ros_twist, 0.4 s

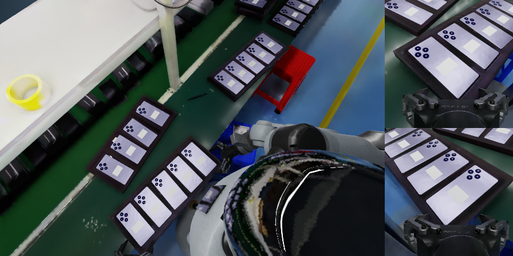R 169 -175 35, 38 50 -78, 69 -71 -12, 102. L 207 252 38, 30 -55 -78, -80 -59 11, 102. Camera 100 51 971, 24 -31 -92, -79 -61 0

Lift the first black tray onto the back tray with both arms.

right_twist: {linear: {x: -0.002, y: 0.000, z: 0.021}, angular: {x: 0.00, y: -0.04, z: 0.00}}
right_gripper: {position: 0.102}
left_twist: {linear: {x: -0.002, y: 0.000, z: 0.020}, angular: {x: 0.00, y: -0.05, z: 0.01}}
left_gripper: {position: 0.102}
